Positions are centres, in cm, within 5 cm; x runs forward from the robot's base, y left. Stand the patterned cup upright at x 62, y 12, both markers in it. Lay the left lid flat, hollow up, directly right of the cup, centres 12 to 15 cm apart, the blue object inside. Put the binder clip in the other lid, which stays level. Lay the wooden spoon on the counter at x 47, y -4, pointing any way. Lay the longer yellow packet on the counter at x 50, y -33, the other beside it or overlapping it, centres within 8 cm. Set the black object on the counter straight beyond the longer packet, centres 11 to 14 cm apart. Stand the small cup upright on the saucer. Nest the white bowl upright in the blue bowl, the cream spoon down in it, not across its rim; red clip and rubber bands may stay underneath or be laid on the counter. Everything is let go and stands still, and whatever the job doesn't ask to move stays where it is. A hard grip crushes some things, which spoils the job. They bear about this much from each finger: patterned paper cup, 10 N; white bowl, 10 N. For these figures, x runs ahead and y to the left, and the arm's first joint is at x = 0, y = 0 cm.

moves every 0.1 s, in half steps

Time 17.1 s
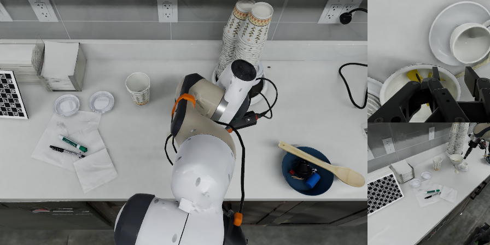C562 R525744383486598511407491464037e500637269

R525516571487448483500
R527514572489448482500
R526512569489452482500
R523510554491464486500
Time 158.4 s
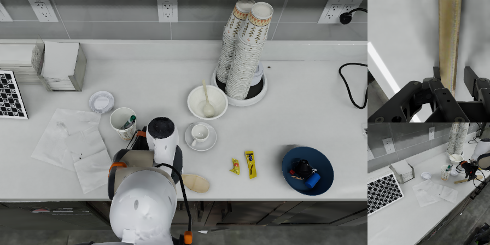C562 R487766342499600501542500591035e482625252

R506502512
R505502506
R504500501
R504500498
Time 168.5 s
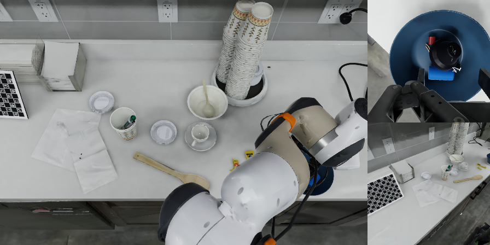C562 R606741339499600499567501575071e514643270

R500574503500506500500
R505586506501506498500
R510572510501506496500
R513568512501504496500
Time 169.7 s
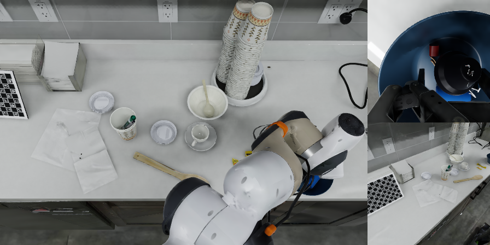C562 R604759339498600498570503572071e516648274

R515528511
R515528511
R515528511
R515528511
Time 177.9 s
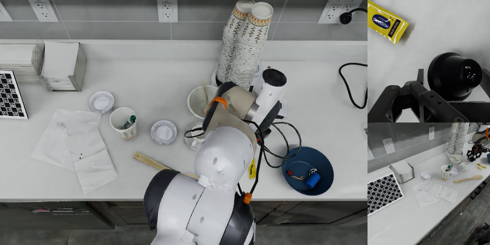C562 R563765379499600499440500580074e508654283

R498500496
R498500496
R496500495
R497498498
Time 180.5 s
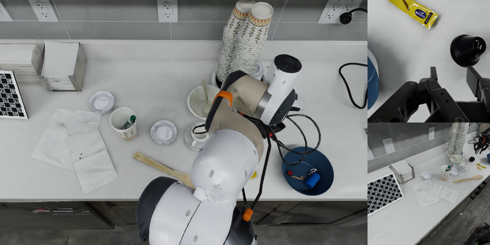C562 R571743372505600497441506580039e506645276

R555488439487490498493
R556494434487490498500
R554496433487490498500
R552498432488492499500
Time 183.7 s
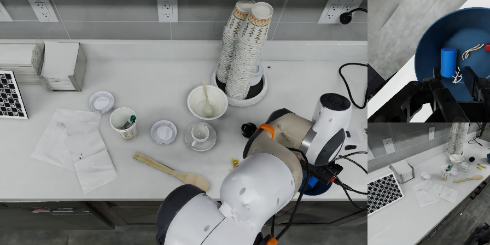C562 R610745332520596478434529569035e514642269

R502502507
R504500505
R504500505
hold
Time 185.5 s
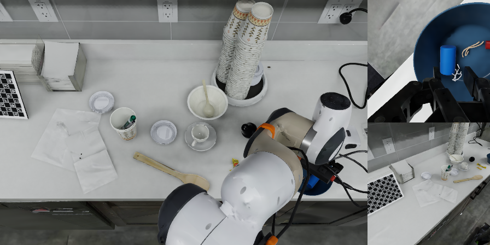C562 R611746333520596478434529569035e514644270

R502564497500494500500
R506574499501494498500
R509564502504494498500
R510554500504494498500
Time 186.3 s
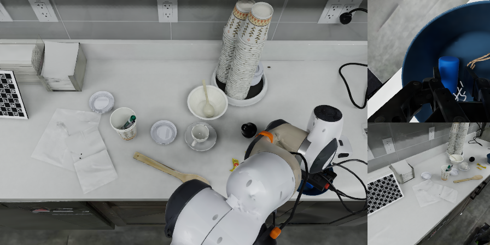C562 R612760331519595477432530567035e517648273

R508524503504496498500
R508522503504496498500
R508522503505496496500
R508520503505496496500
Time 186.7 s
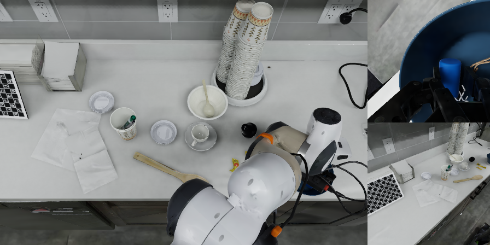C562 R612763330520595477432530567035e518649274

R506518502504496498500
R505514504504496498500
R504508505506496499500
R504506505506496499500
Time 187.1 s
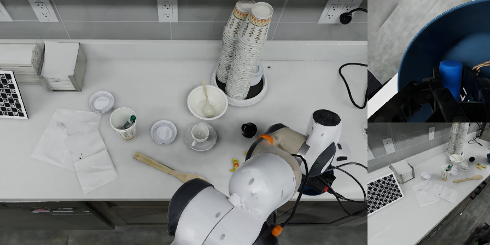C562 R612764330520595477432530567035e518650274

R504504505504496498500
R504504505505498496500
R502504504
hold
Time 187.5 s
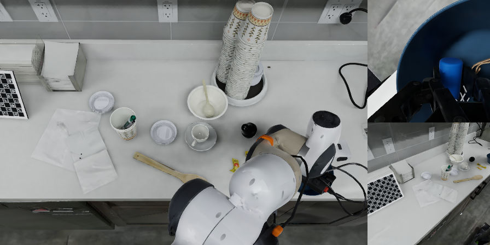C562 R613765331521596479432530567035e518650274

hold
hold
R497498498
R497498498
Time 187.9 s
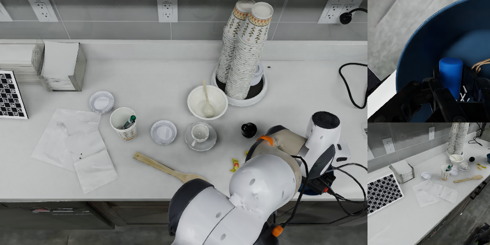C562 R613765331521596479432529567035e518650274

R497498498500500500464
R497498498499500502464
R497498498499500502466
R498496499499500502471
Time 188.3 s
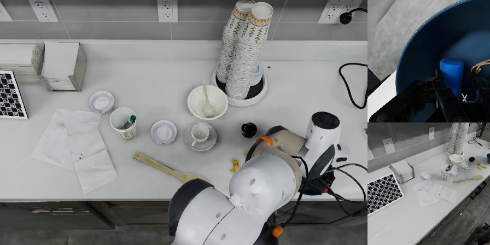C562 R613765331521596480432529567028e518650274

R498496499499500502471
R498496499499500502471
R498496499
R498496499
R498496499
R498498499
R498498499
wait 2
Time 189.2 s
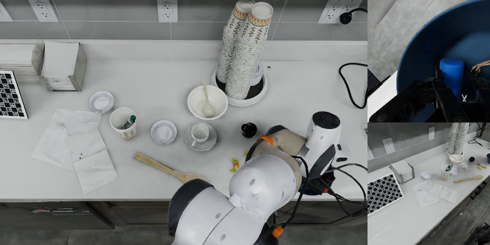C562 R613765330521596479431529567028e518649273

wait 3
R493474492
R483448483
R477404483
R475372484
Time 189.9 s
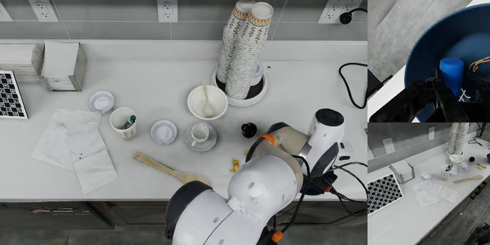C562 R612758330519596480432528567028e516646271

R458372494501502498490
R442388502501502498490
R421428509501504498490
R411460514501506498490
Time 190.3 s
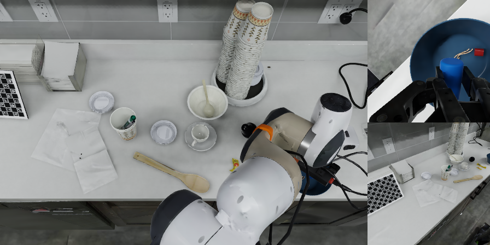C562 R604740332517597482431525568028e511638265

R430488508500508497490
R429500510500510497490
R427502511500510497490
R442502507500510497490
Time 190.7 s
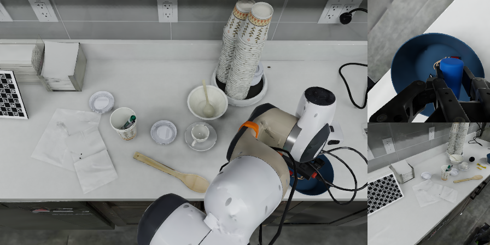C562 R593739336515597483432523570028e506635263

R433500513500510497490
R427498516502510497490
R440500511502508497490
R433500513502510497490
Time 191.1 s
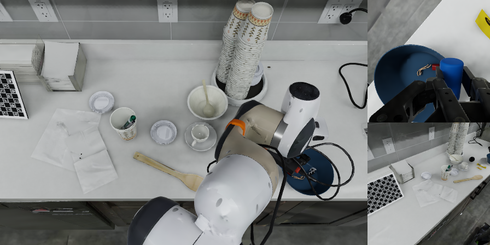C562 R583739339514598484434521572028e503633262

R428500517502510497490
R442502512502510497490
R434502516502510497490
R427502518504510498490
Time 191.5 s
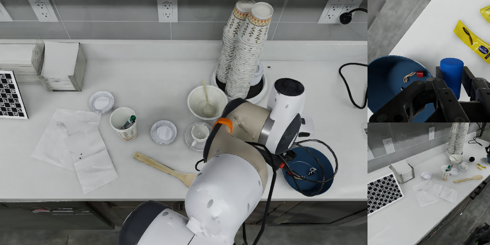C562 R573739343513598485435520574028e501632260

R442502512502510497490
R434502516504510498490
R429502520504510498490
R442502515504510498490
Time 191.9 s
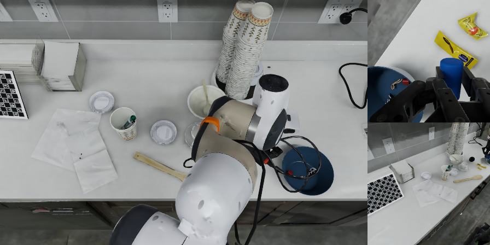C562 R563739346512598486437519575028e498630259

R433502520504510498490
R426504523504512501490
R441504516504512501490
R433504518504512501490
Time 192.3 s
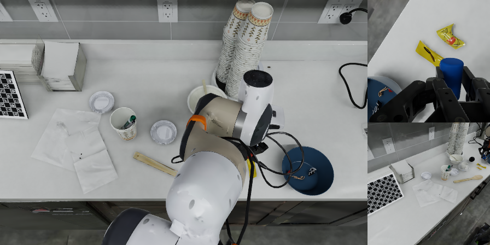C562 R553739350510599487438517577028e496630259

R427504521506512499490
R441502516504510498490
R431502519506510499490
R426504523506512499490
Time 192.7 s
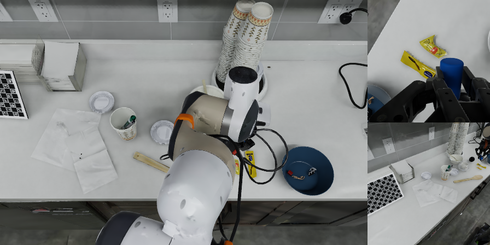C562 R543739353509599488440515579028e493629258

R443504517504512501490
R435504522506512499490
R429506525506512499490
R443506517506510499490
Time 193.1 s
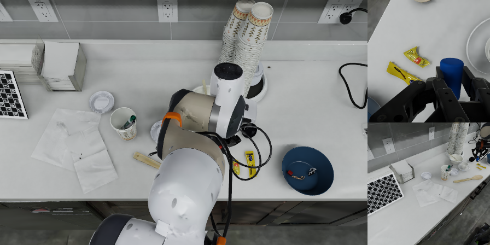C562 R533739357508599489442513580028e491629258

R435506522506510499490
R429506525507512500490
R445504521507512500490
R437506526507512500490
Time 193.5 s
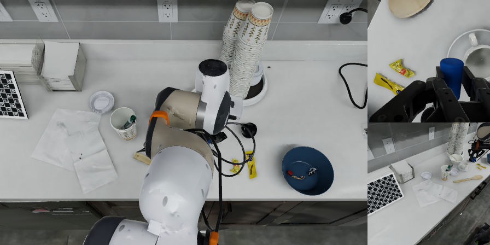C562 R523738360506599490444512582028e489628259

R430506528507512500490
R445506524507512500490
R436506530507512500490
R431506534508512499490
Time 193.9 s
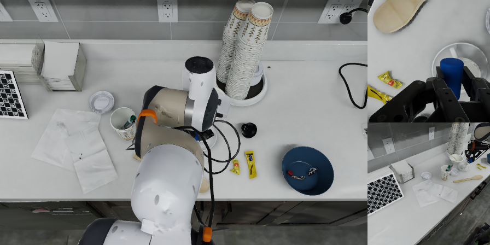C562 R513739363504600491446510583028e488628259

R446506530508512499490
R438508537508512499490
R433512540510512500490
R447512538510512500490
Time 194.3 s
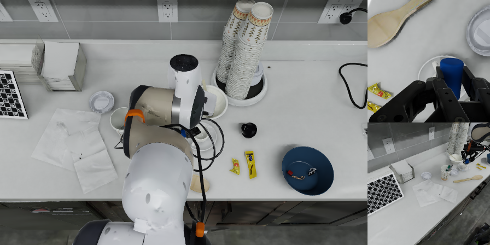C562 R503738365503600493448508585028e486628259

R442522542509512502490
R435532544509514502490
R450534541507512500490
R448548544508512499490
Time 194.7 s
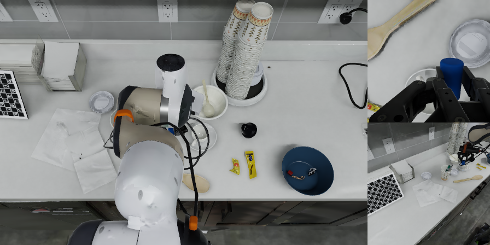C562 R493740368501600495450505586028e484629261

R446562547508512499490
R459554542507512500490
R462566539507512500490
R467568538507512500490
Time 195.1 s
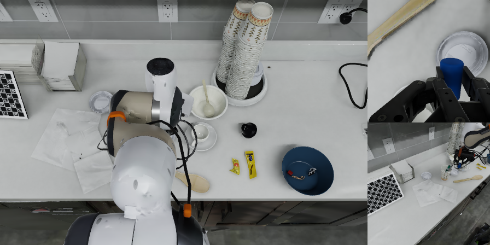C562 R486747371500600496452503588028e482631264

R471566536507512500490
R476566532507510500490
R483560527506510499490
R489554525506508499490
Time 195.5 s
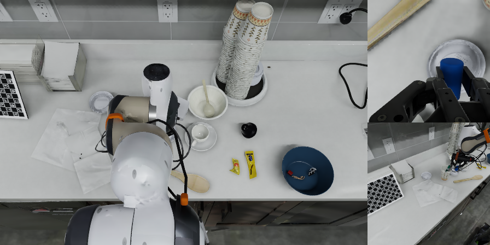C562 R483754373499600497454502589028e482634268

R492546521506508499490
R495540521507508498490
R496536519505508496490
R497534518504508498490
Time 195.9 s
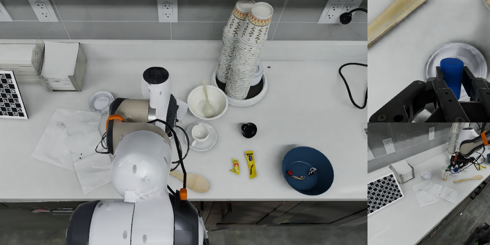C562 R482758374499600497454502589028e481635270

R498532516504506498490
R501532516505506496490
R501530518507506498490
R503530517507506498490
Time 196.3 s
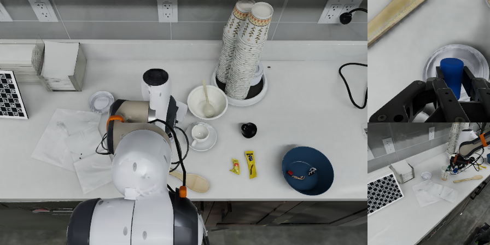C562 R482760374499600498454502589028e481636271

R501526516504506498490
R501522513504506498490
R501520513504506498490
R502518514504506498490
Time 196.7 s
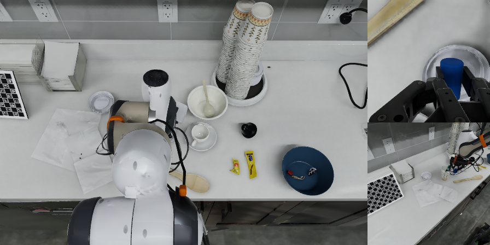C562 R482761374499600497454502589028e481636272

R502516514504506498514
R502516514504506498511
R501516513504506498511
R501512508504504498506
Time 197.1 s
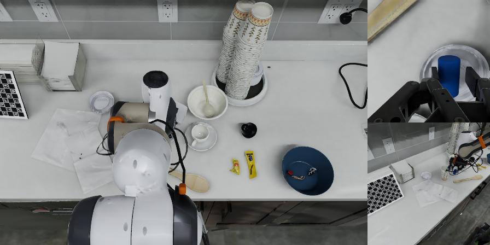C562 R482763375499600499456501590039e481637273

R501506506
hold
hold
R503496500
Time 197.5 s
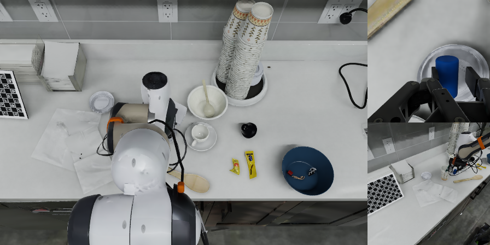C562 R482764376500600500457500590039e481637273

R503496500
R501496498
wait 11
R501472496
R502444497
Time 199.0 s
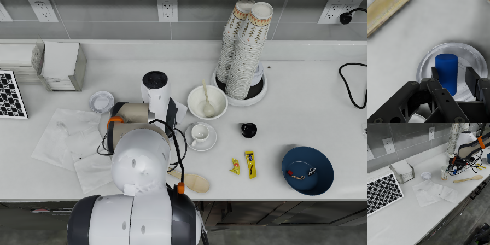C562 R482762376500600501457499590039e481637272

R517416490497500500490
R532396484497500500490
R555406479496500499491
R571426475
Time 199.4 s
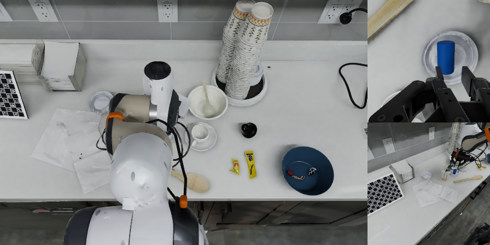C562 R485749375500600501458499591029e482633267

R583454471
R588476471
R589490466
R588496465
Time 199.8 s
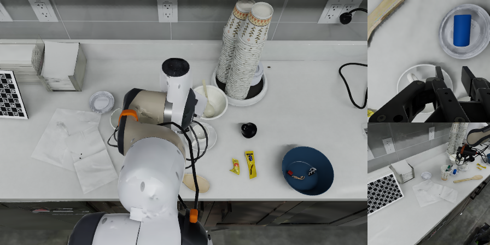C562 R498744373501600501458499591029e485630263

R586498464
R583498464
R582498466
R582498466
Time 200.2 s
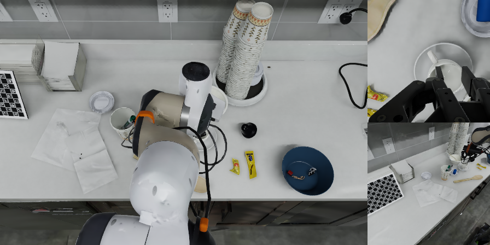C562 R511744369501600500458500591029e487630261

R581498467
R581500467
R578500468
R578500468
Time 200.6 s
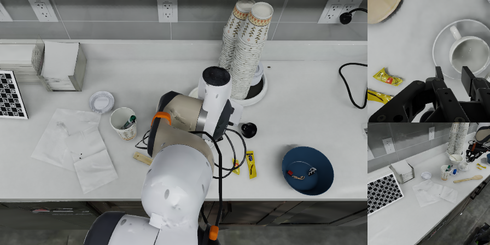C562 R524744365502600500458501591029e490629260

R577500470
R578500471
R578500471499500504500
R580500472
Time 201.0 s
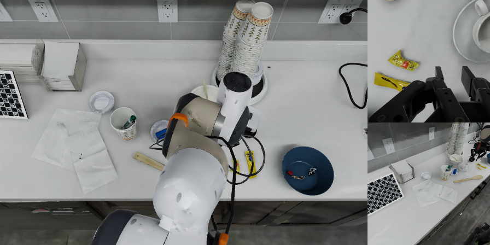C562 R537744361502600500458501591029e493629260

R581500475
R581500477
R581500480
R583502484
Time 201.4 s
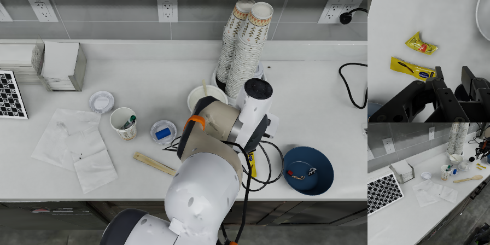C562 R549743356502600500459501591029e496630259

R585504485
R587506487
R588508488
R590508489
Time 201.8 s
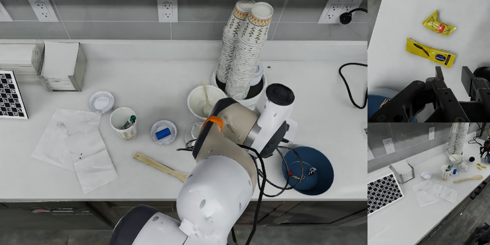C562 R561742352502600501459500591029e499630259

R590508489
R590508489
R591510487499500504500
R591510487
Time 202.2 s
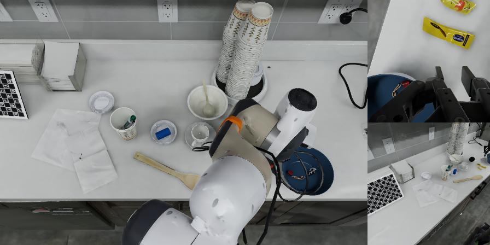C562 R574742348502600501459500591029e503632261

R591510487
R591508487
R591508490
R591510490
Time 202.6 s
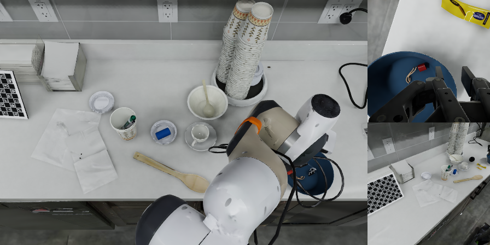C562 R586742345502600501460500591029e507635263

R591510490
R593512489
R591512490
R586512491
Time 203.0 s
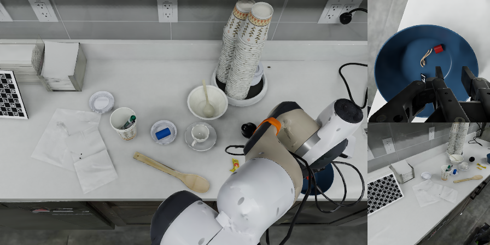C562 R598742341502600501460500592029e512638265

R570512496
R560512499
R549512501
R543510502
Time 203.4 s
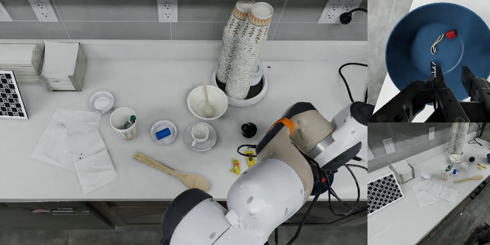C562 R606742340502600501460500592029e516642266

R539510501
R536510502
R526512502
R525512503499500504500
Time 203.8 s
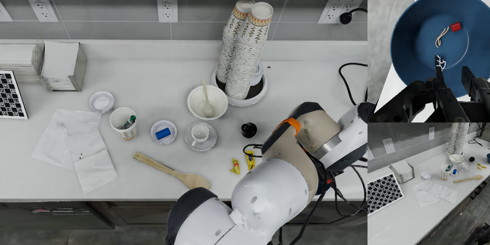C562 R610742339502600500460500592029e518643267

R523512502
R526510502
R527510500
R522510501
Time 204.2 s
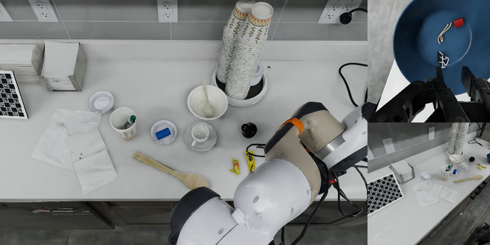C562 R612742338502600500460500592029e519644267

R516512502
R512512504
R509512504
R508512503
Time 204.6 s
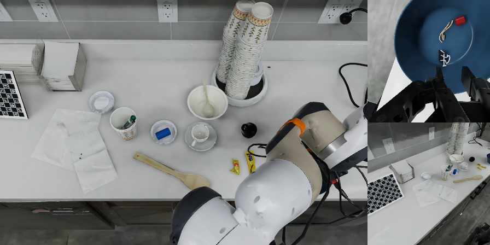C562 R613742338502600500460500592029e520645268

R508512503
R509510502
R508508503
R506504502
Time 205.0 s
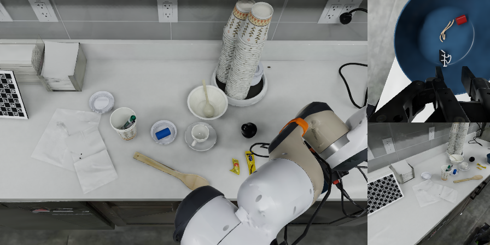C562 R614744339500600500460500592029e521647269

hold
hold
R497496500
R496496499
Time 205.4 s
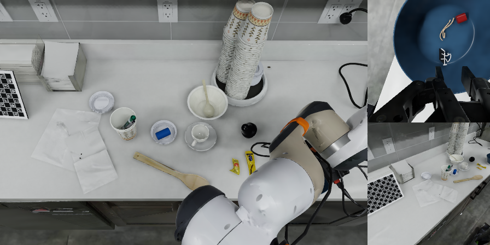C562 R615744339500600500459500591029e521647269

R496498499
R496498499
R496498499
R496498499
R496498499
R496498499
R496498499
R496498499
R497498498
R497498498
R497498498
R497500498
R497502498
R497502498
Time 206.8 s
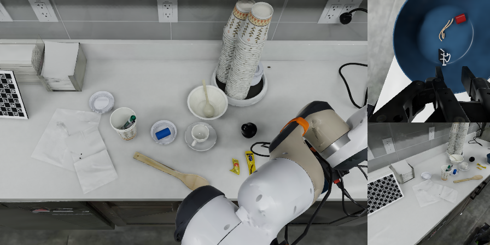C562 R614744339500600500459500591029e521647269

hold
hold
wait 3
R502524501498496499500
R502548501498494499500
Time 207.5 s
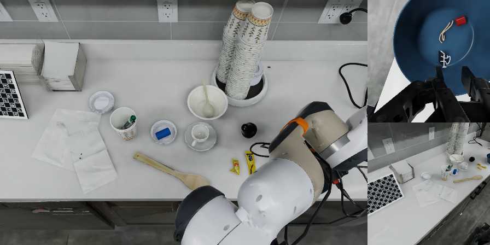C562 R613744339499600500459500591029e521647269

R503570502498492499500
R510582503500490497500
R516570505501492496500
R518566506502494497500
